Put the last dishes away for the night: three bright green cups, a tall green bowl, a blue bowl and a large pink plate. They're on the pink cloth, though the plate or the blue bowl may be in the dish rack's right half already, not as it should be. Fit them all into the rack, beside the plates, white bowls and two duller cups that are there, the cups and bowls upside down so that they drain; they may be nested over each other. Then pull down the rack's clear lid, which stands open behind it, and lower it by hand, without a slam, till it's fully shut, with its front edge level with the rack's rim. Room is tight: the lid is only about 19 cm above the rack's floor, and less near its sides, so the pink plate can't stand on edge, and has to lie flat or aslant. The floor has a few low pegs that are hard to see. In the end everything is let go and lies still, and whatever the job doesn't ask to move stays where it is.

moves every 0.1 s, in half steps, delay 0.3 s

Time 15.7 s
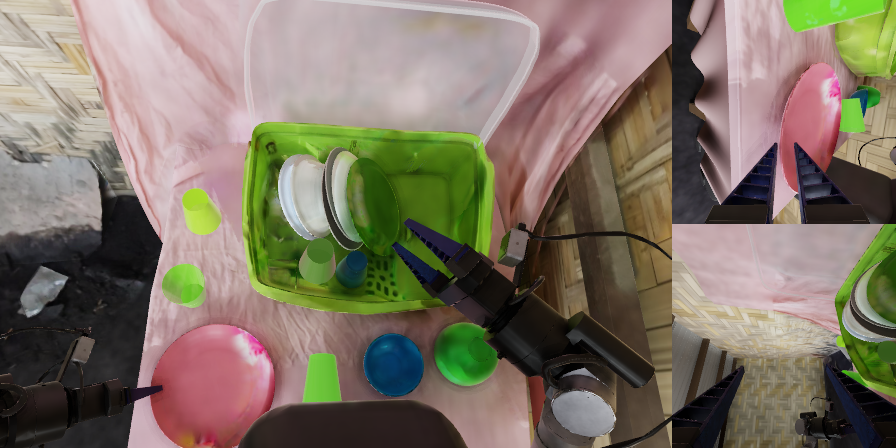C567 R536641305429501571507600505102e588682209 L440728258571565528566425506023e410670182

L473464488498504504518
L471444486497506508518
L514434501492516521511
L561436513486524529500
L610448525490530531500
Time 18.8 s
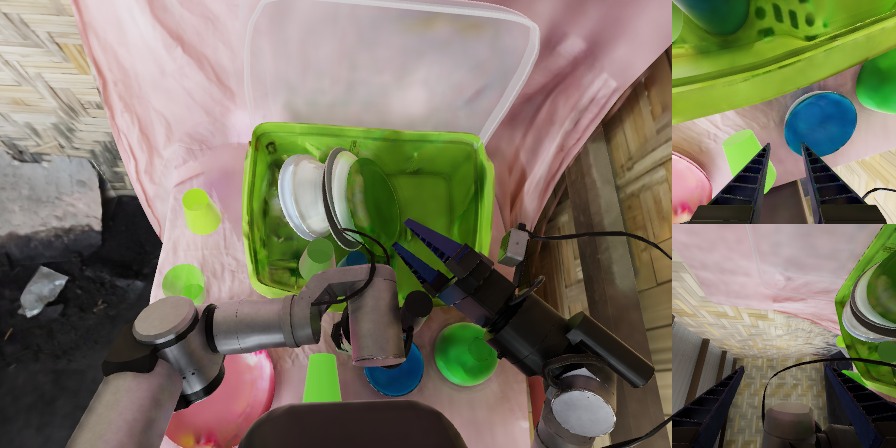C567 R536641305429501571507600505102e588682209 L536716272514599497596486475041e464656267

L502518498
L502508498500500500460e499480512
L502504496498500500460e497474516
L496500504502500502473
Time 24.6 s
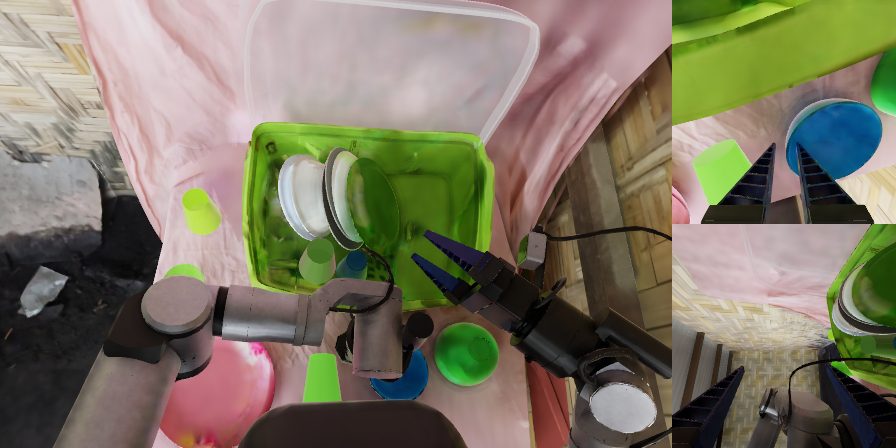C567 R544643302425505566510599504102e598676205 L538725269513599497596487476018e465646272

hold
hold
hold
R497520490502502502500 L500490498
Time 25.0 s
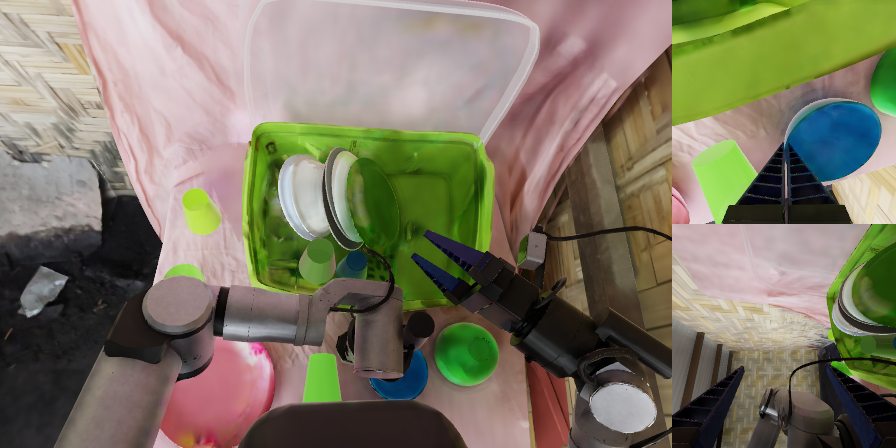C567 R544643302425505566510599504102e597676205 L539725269513599497596487476005e466646272

R493540483502506504500 L500478500
R488552477500508504500 L492450503494496494496
R488550477500508504500 L484428503487490487496
R493528487500506504500 L467416509472480476496
R496508496 L454414506459474467496
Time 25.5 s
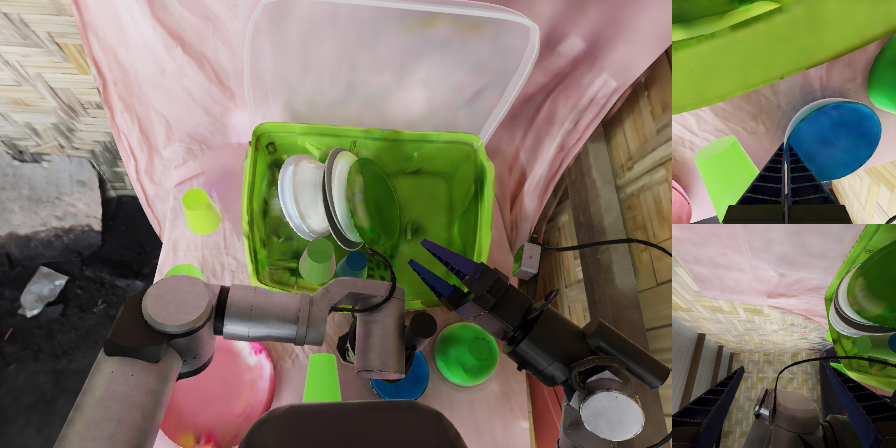C567 R543648300427503568509599505102e592678200 L538722268513599496596486476005e464645273

Re519488490 L445416520457468463496
Re523486490 L448418522455468459496
R498504496 L448422532453466460496
R498502496 L451426538453464460496
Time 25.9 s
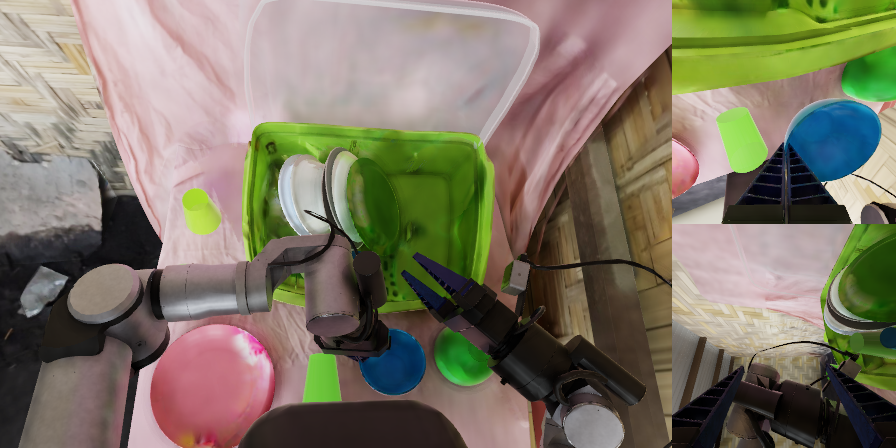C567 R542653298429501571507600506102e585680193 L531705269533592477594466496005e446645274

L457428545453464462496
L464430549453464462496
Re518490497 L474432554453464462496
Re518490497 L482434556453464462496
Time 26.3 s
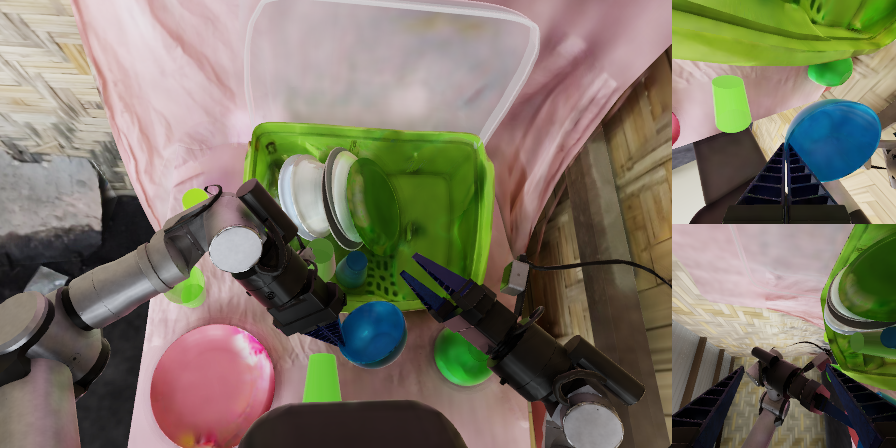C567 R542653298429501571507600506102e587678192 L521689275564566460577445532005e425651267

L498434556453464462496
L513432557453464462496
L526434554455466463496
L536436551457468465496e529552466
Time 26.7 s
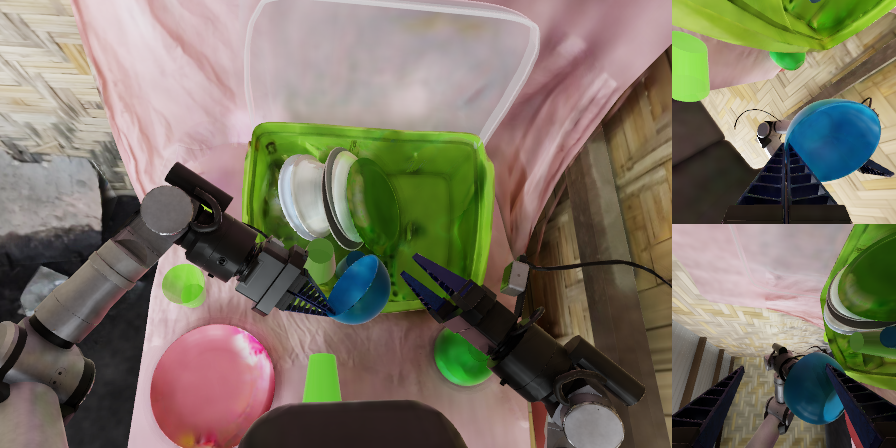C567 R542653298429501571507600505102e589677191 L517674285587531462548444568005e420657260

L533452536468476474496e528544472
L524464522480484481496
L513482511491494491496
L504494502
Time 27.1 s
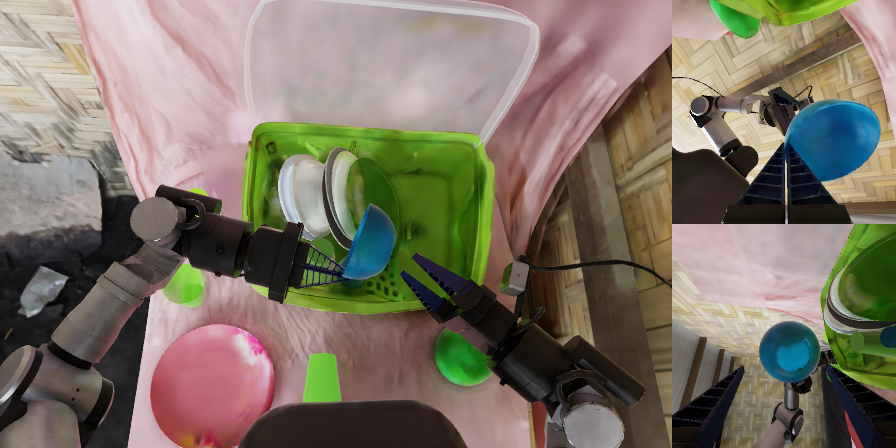C567 R542653298429501571507600506102e589677191 L523661295598498480518461591005e423666254

hold
hold
hold
hold
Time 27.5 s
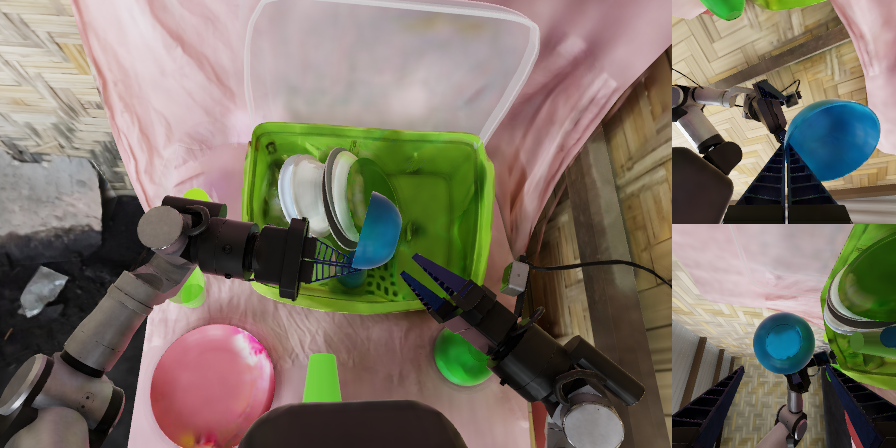C567 R542653298429501571507600506102e589677191 L525658297598491485511467594005e425669252

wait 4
R487498517
R473498534
R459496543500500502500
R455498546
R466498533
R479498520
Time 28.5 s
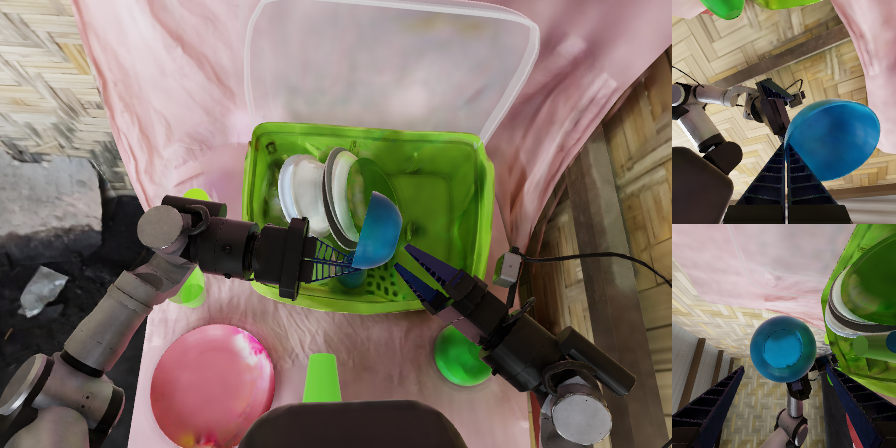C567 R538653302430501571507600505102e590678195 L525658297598491485511466593004e425669252

R491500511
R496498504
R498500502500500500482
R498500502500500500482
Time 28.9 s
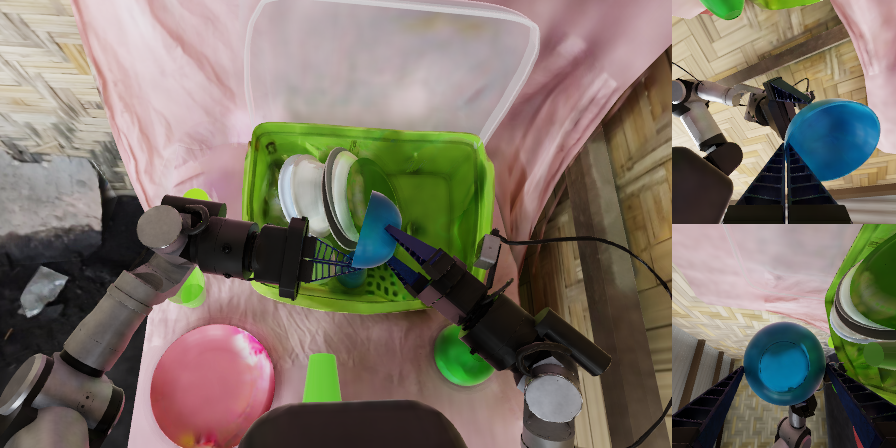C567 R533653308430501571507600505103e589680202 L525658298598491485511466593004e425669252

R500500500500500500483
R500500500500500500483
R500500500500500500483
hold
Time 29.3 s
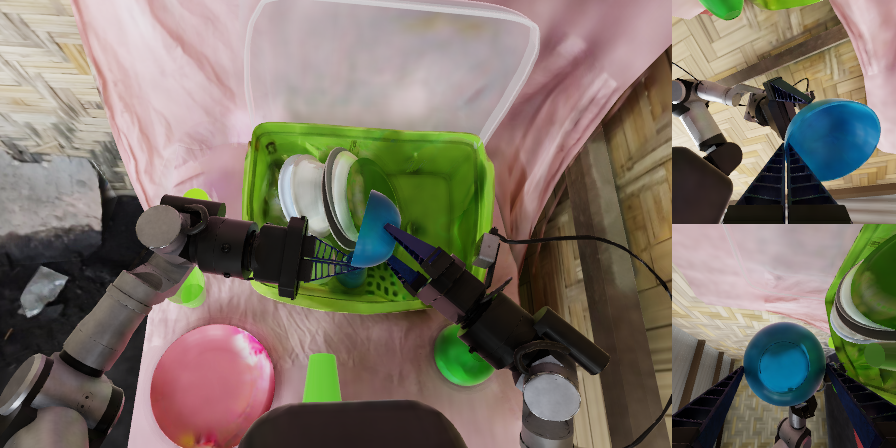C567 R533653308430501571506600505102e589680202 L525658298598491485511466594004e425669252

L500500498500500500524
L500500498500500500524
R506498500 L484502503500500500518
R514498499 L471504508
R519508511497502492490 L452516508507500508540
R522518522493506483490 L442528499513504513540
R514536555483512463490 L454554476530514530540
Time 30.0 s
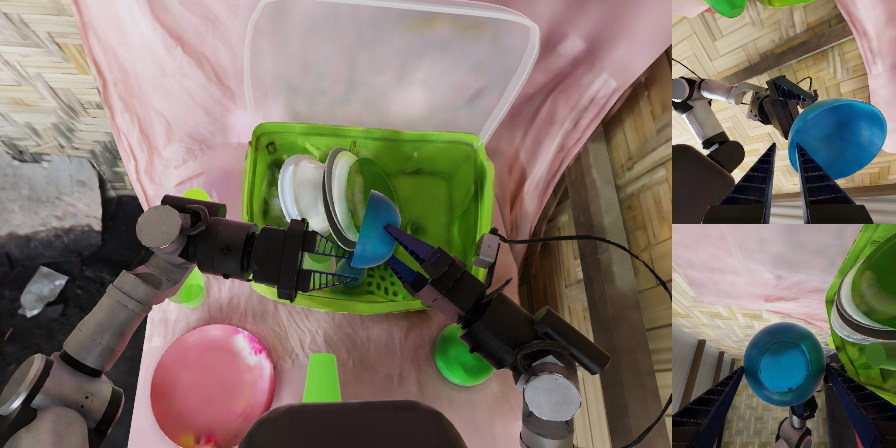C567 R533653308429501571506600505102e590680203 L524658297598491483513466593027e424669252

R506550582476516446490 L474572456543524543536
R516548595471514436490 L489580439552532552524
R536548599467516432490 L493586432556534554510
R564540603464518431490 L493586430556534554500
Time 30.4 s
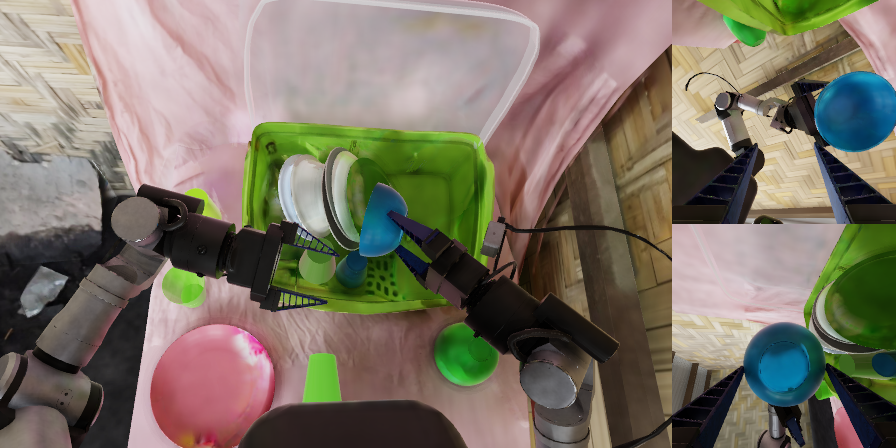C567 R537660317437522574525596493102e597675213 L515667293597509476526455586078e419664253

R578538598460518431490 L493586430556534554500
R592536593461522433490 L495584430556536554500e510474525
R597538587459524435490 L495582430556536554500e526480530
R592536575459526439490 L496578430554536550500
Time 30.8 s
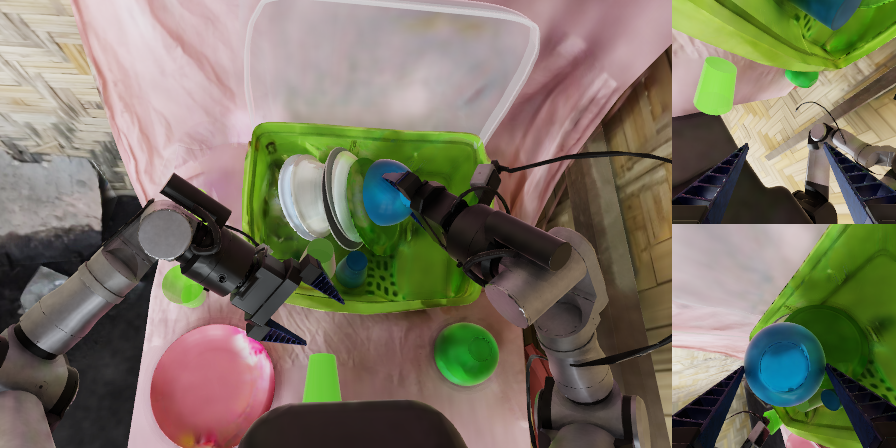C567 R547671336468565568564568465102e604659248 L513686279576556468563445555095e415656258

R583534564461526441490 L496576430552536550500
R557528542471520458490e411428561 L498558444539528537500
R538520525480516473490e433446537 L499538460526520524500
R523508512491508487490 L497518484513508513500
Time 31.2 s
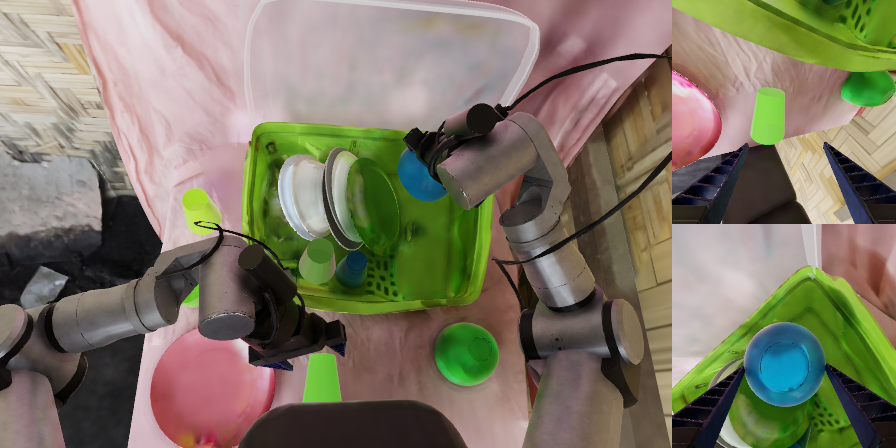C567 R565678353514587548577521440101e591639272 L512704266540590484591463517095e421651265

R506502504 L500504494504504504500
L500498504
hold
hold
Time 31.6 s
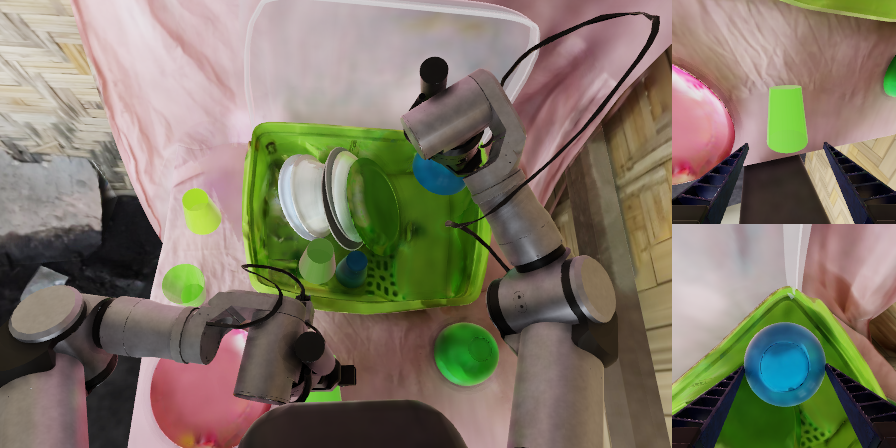C567 R572682358532588535574500433101e579630280 L512711259524597495597476501095e431651269

hold
R500520498
R500542494
R501580490
R497602492
R499612492
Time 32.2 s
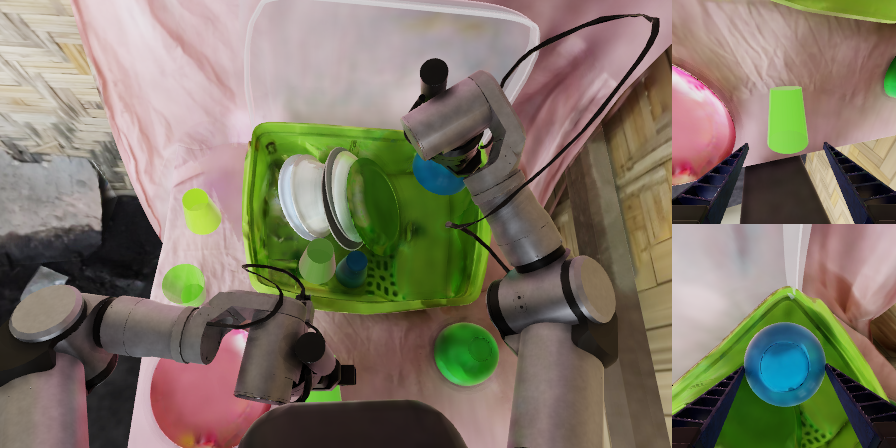C567 R572684358532588535574500432101e579631280 L511710259523597495597477501095e431650269

R502608496
R504588496
R504568494
R504540498
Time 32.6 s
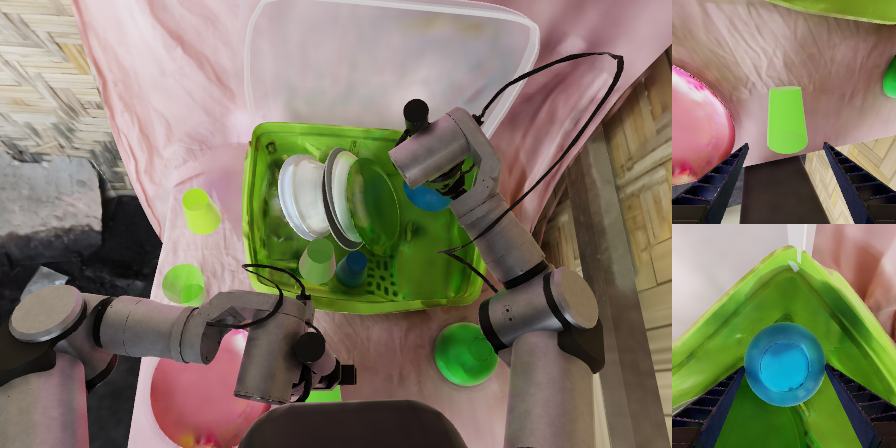C567 R571703357532588536574500433101e579640278 L512710259524597495597476501095e431650269

R502524496
R502510498500500500514
R500506498
hold
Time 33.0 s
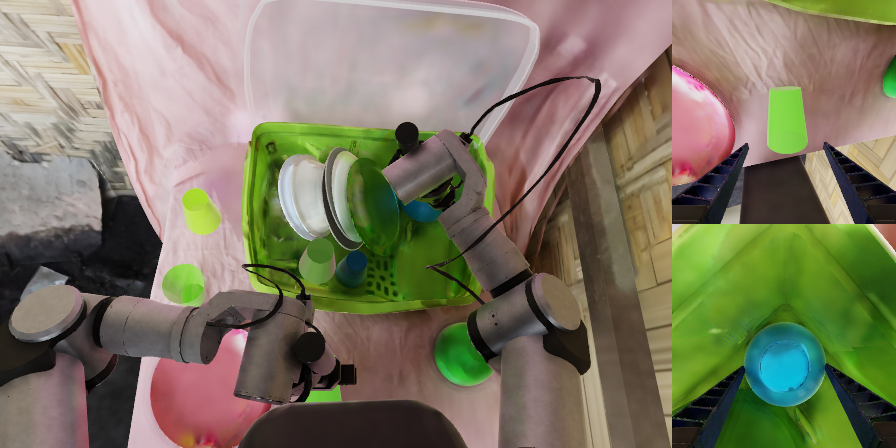C567 R572714357532588535574500433101e577644276 L512710260524597495597476501095e431650269

hold
hold
hold
R500492496
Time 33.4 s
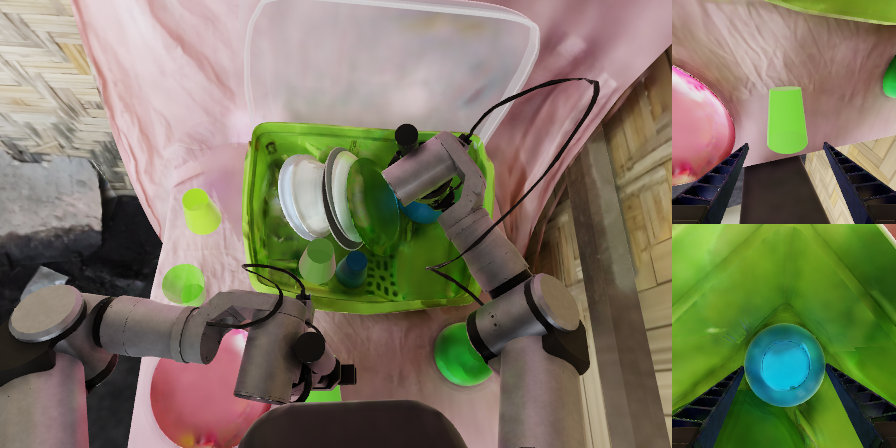C567 R572715357532588535574500433102e577645276 L512710260524597495597476501095e431650269

R498484494
R493460483500502502500
R486442473
R488442445504508506500
R489452415507512508500
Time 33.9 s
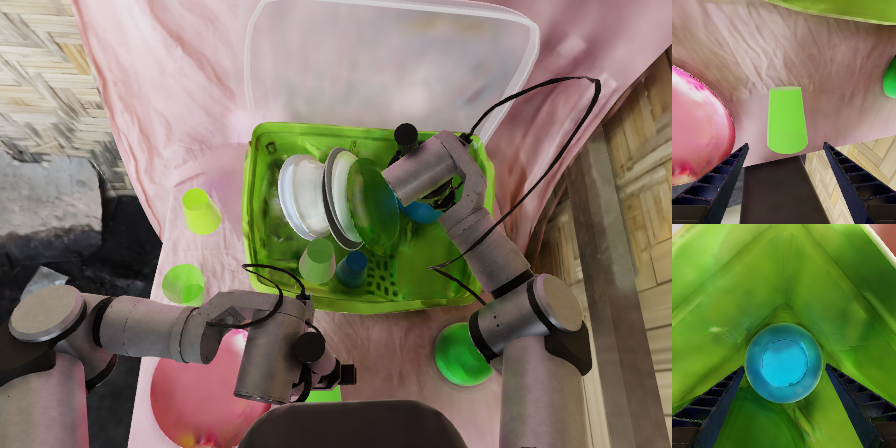C567 R571713356532588535574500432102e579645276 L512710260524597495597476501095e431650269

R499466388507516508500
R500470378509520509500
R510478371506524506500e573492454
R514482371504526504500e576448468
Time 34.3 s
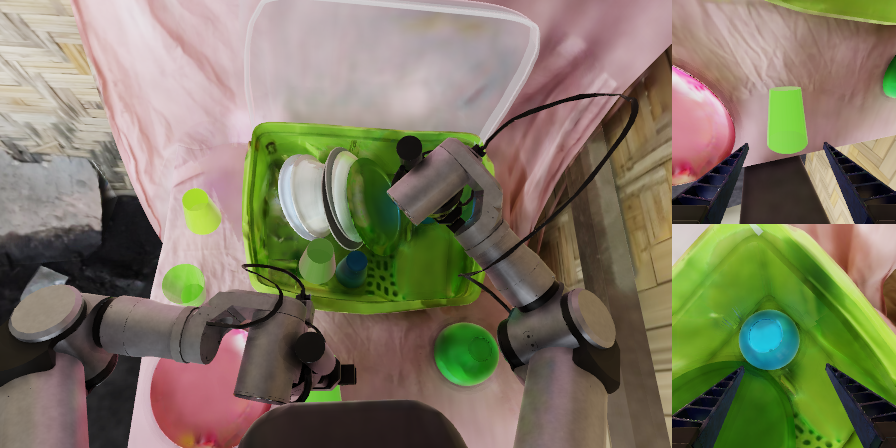C567 R570702342532588535567505426102e589644271 L512710260524597495597476501095e431650269

R522490372500528498500
R524492372496528498500
R526500372494528496500
R530508373492530495500e533444481
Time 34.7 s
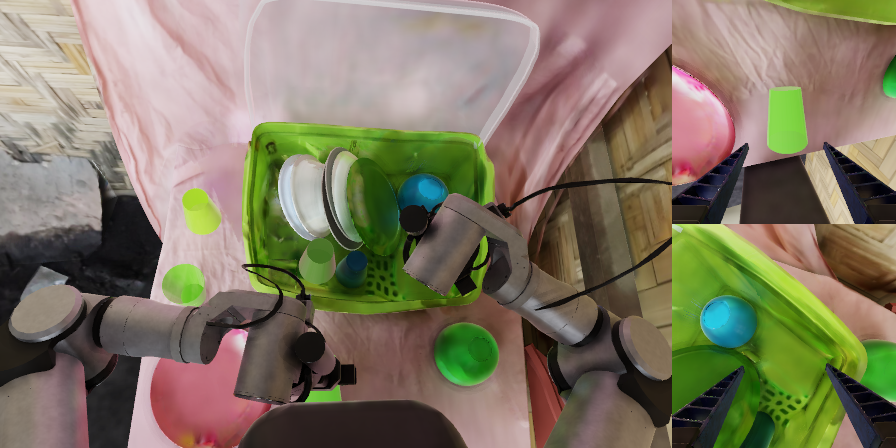C567 R572698316535588531550511414102e604641263 L512710260524597495597476501095e431650269

R528518377490528497500
R527522386490526497500
R521520412490520497500
R515514441494512498500
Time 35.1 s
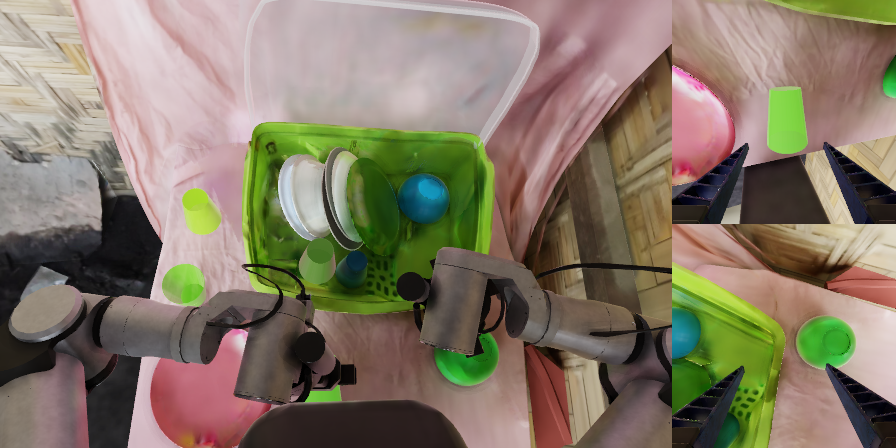C567 R578699290542589518528506404102e612630259 L512710260524597495597476501095e431650269

R508506471498506498500e506482498
R503502488e500482504
hold
hold
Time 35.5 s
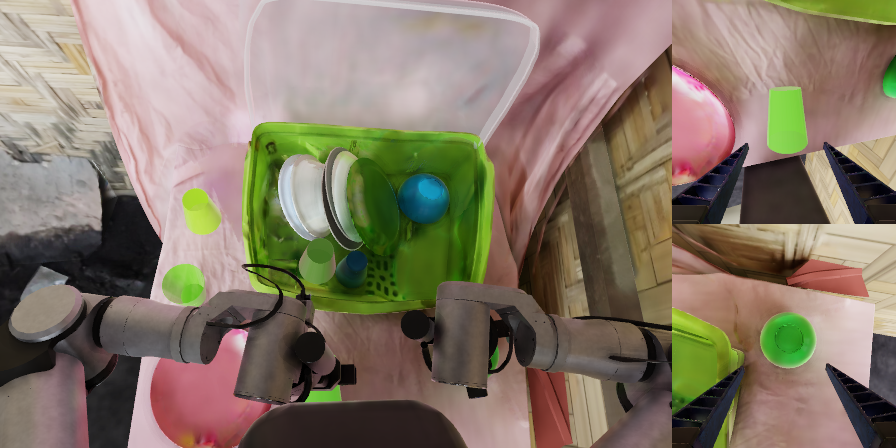C567 R581703274545589508515501401102e615629255 L512710260524597495597476501095e431650269

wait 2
R508514501
R516530503
R528552500
R534564501498502500500e513494483
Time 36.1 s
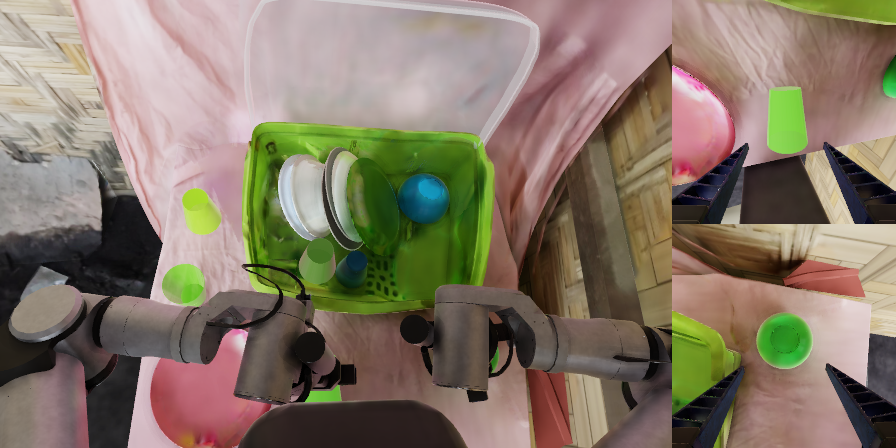C567 R581703274545589508516501401102e615627256 L512710260524597495597476501095e431650269

R534558497e509490489
R530544502
R516528501
R512518497
